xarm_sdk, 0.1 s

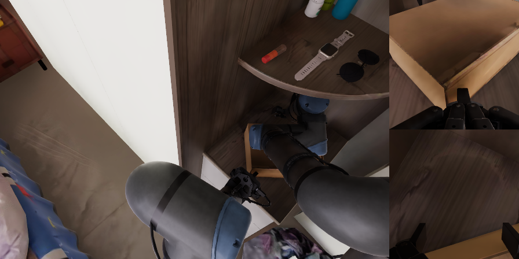R 600 -374 77, 34 -11 -93, -30 -95 0, 87. L 372 -222 63, 60 -59 -54, -70 -71 0, 0. Camera 61 7 996, 47 -1 -88, 1 -100 2
right.set_servo_cartesian([599.6, -373.6, 76.5, -179.8, -20.9, -17.6])
right.set_gripper_position(846)
left.set_servo_cartesian([371.7, -221.7, 62.8, 179.9, -57.0, -44.7])
left.set_gripper_position(4)

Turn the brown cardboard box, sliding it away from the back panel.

right.set_servo_cartesian([580.9, -386.7, 77.2, -179.9, -20.9, -30.7])
right.set_gripper_position(850)
left.set_servo_cartesian([394.8, -192.4, 62.6, 179.9, -58.3, -44.8])
left.set_gripper_position(0)
